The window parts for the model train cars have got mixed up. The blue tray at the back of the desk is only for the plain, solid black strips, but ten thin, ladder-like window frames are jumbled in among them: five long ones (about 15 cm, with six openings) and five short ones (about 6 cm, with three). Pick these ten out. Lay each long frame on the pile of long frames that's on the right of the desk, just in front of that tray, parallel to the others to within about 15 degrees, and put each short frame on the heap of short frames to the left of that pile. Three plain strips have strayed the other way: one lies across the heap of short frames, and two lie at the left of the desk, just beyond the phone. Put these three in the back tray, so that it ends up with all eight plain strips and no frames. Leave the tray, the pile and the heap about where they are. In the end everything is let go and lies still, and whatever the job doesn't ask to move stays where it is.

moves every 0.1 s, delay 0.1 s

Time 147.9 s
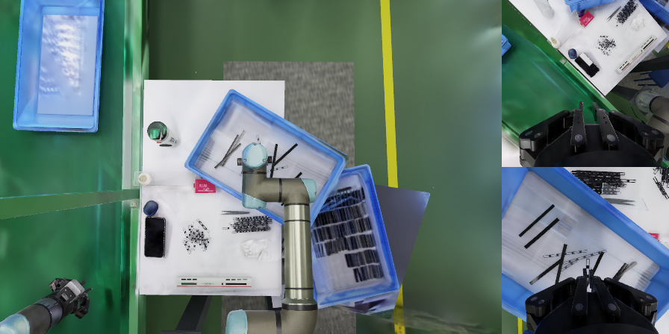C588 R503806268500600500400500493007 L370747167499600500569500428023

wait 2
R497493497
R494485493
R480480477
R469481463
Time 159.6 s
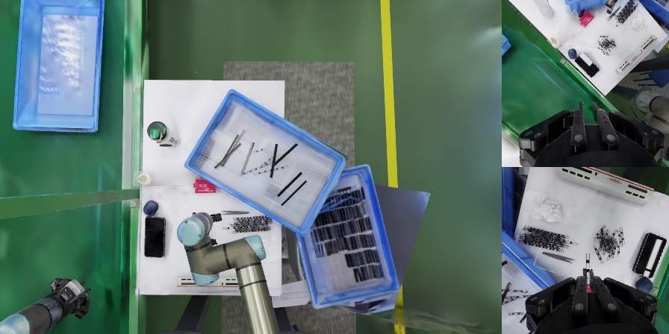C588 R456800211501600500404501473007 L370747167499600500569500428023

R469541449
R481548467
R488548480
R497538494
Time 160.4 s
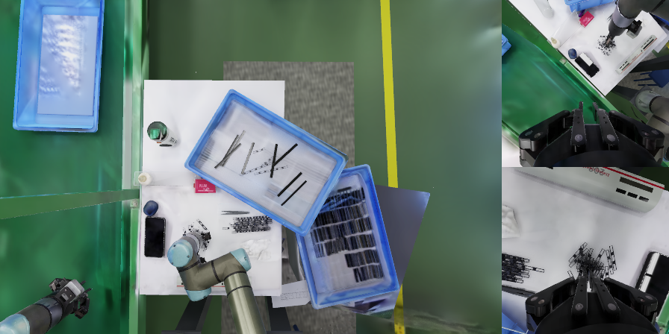C588 R446822193501600500404501473007 L370747167499600500569500428023

hold
hold
R500501501500500500516
R500501501500500500516
R500491501500500500514
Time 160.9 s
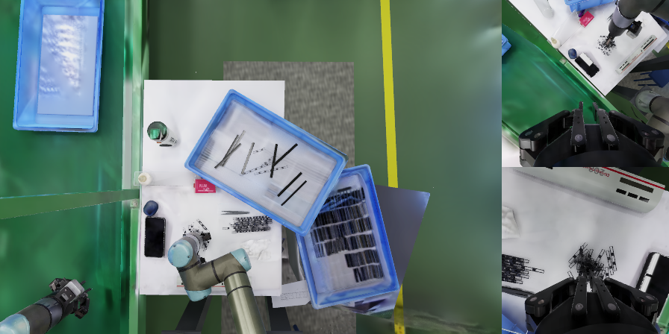C588 R446823193501600500404501473015 L370747167499600500569500428023

R501481501
R506461508500505501500
R511449515501510501500
R523446533501517501500
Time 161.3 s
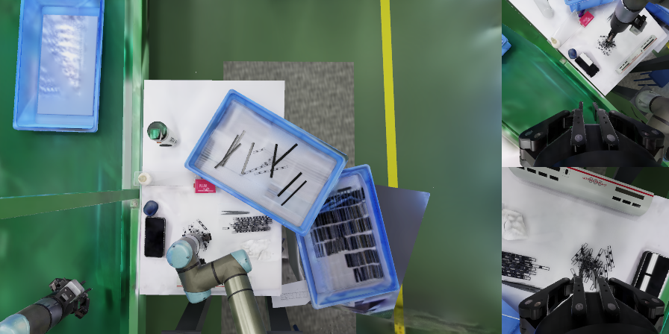C588 R447815194501600500403500476023 L370747167499600500569500428023

R532454544501520500500
R542469556500525500500
R543480558500526500500
R545491560500528500500
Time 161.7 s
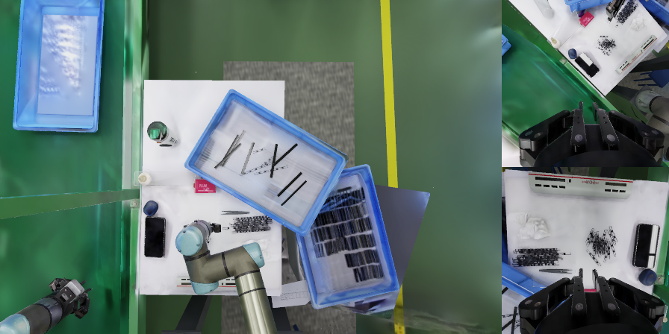C588 R459799210500600500400500502023 L370747167499600500569500428023

R544495559500529500500
R544499558500530500500
R544499558500531500500
R544500559500531500500
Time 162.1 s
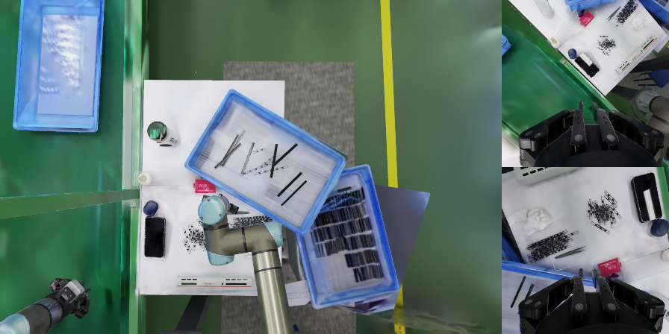C588 R475798232500600500407500537023 L370747167499600500569500428023

R544500559500531500500
R544502559500530500500
R545502559500529500500
R546506559499528500500
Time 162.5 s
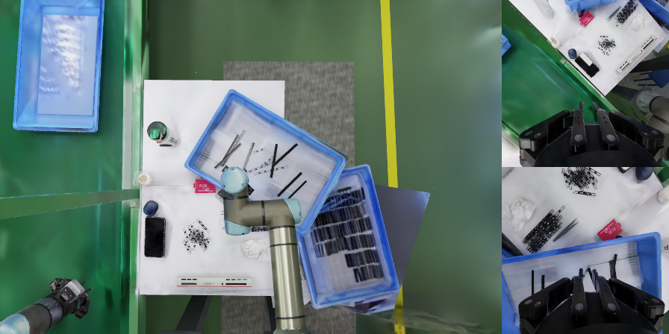C588 R490798253500600500428500569023 L370747167499600500569500428023

R546510560500526500500
R543521557500523501500
R540530554500521501500
R529539538499516501500
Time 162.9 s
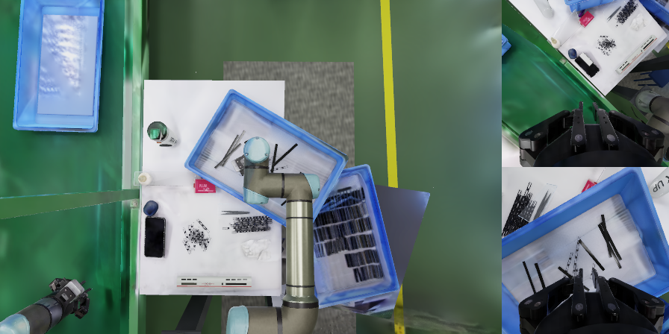C588 R506802274500600500453500588023 L370747167499600500569500428023

R519542526500512500500
R508536510500505500500
R504527506
R501513501
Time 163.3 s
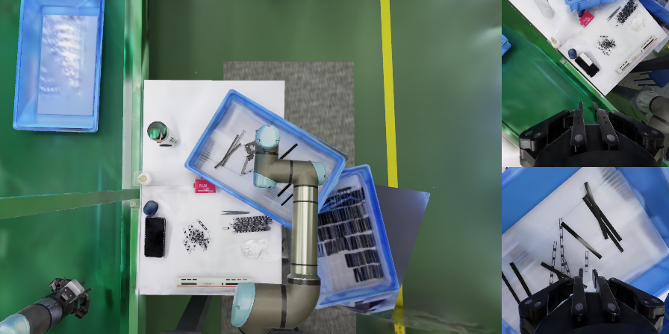C588 R513816283500600500465500594023 L370747167499600500569500428023

R500507500
hold
hold
R500506500500500500493
R500511500500500500493
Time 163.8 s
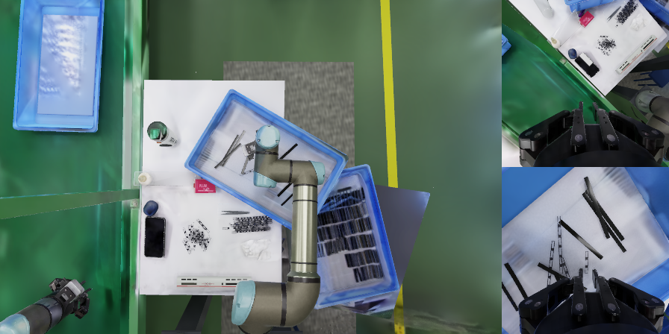C588 R513818283500600500465500594022 L370747167499600500569500428023

R500515500500500500494
R500516499
R500514499
R500511499
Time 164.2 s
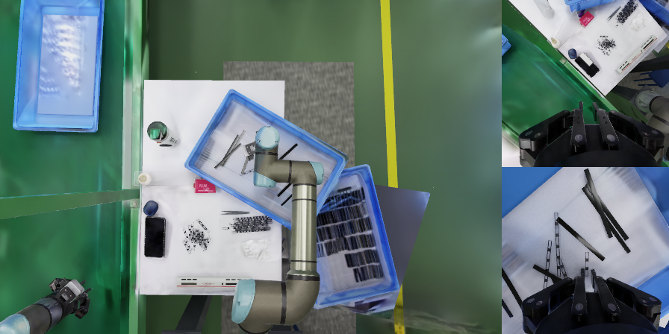C588 R513823283500600500465500594016 L370747167499600500569500428023

R500506500
R500504500
R500502500
hold
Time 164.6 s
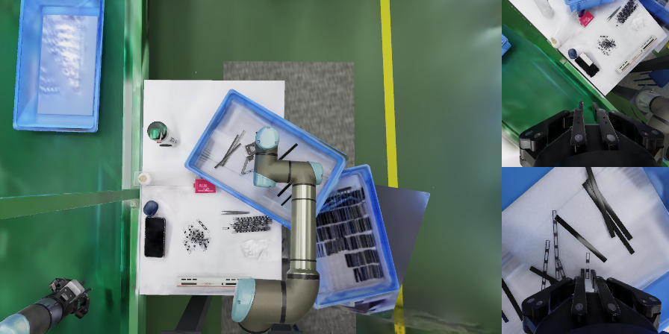C588 R513825283500600500465500594016 L370747167499600500569500428023

hold
hold
hold
hold
R500501500
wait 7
R500501500500500500491
R500501500500501500491
R500501500500501500492
hold
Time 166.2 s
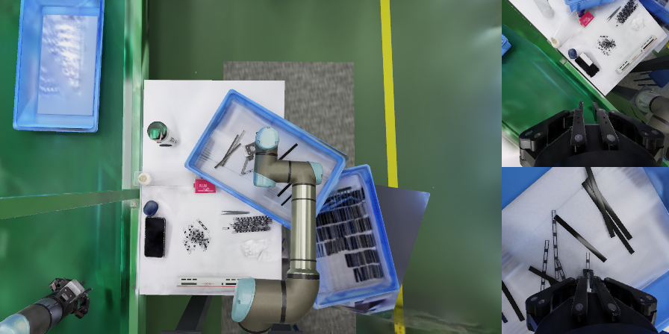C588 R513825283500600500466500594007 L370747167499600500569500428023

R500496499
R500491499
R499476497
R498463497
